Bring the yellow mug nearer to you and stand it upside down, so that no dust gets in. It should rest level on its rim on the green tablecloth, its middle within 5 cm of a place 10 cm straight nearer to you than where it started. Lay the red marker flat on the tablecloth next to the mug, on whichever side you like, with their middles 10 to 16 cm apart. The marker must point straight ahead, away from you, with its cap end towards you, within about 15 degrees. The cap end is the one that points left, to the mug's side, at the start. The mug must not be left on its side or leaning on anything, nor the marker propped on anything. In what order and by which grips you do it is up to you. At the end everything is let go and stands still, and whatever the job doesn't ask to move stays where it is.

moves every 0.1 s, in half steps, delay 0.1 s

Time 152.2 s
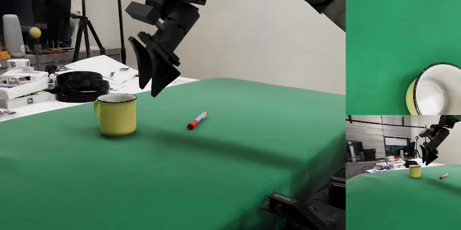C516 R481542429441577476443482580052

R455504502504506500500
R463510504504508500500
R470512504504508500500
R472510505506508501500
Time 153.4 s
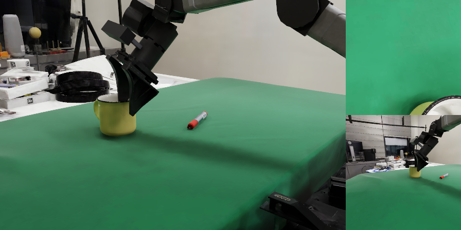C516 R470551425442578476443482580052

R488494509505506503500
R492494509504506500500
R496496507503506499500
R496494507
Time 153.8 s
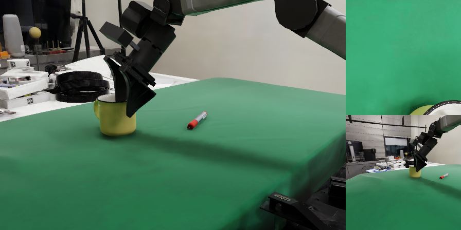C516 R469552425440577477444481580052

R496494507
R496494507
R496494507
R497492505
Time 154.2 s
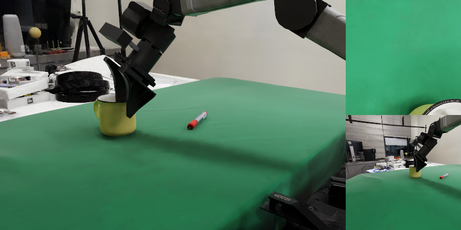C516 R469552425441577478445481581052

R497492505
R498494503
R499496502
R501502498
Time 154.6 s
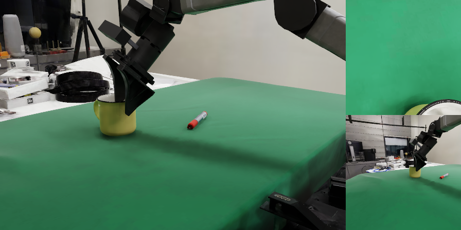C516 R468551426440577479446479581052

R501504498
R503504499
R501504498
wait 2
R501502498500498500460
R501500498500498500460
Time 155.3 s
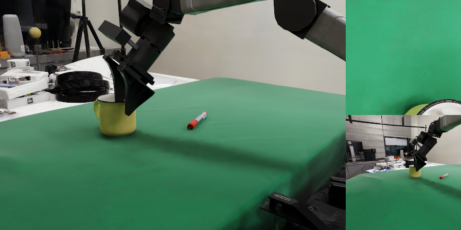C516 R468551426440577479446480581045

R501500498500498500463
R501500498500498500485
R501502498500500500493
R501502498500500500493
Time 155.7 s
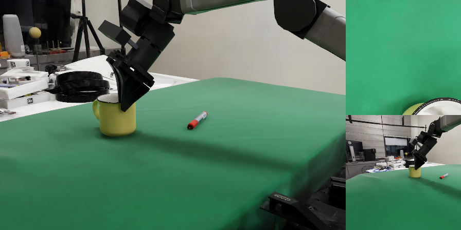C516 R468551426440577479446480581008

R501502498500500500493
R502480497500504500493
R503458495500508500493
R505448487500522500493
R509436480500538500493
R512438475502550501493
R516440472501556503493
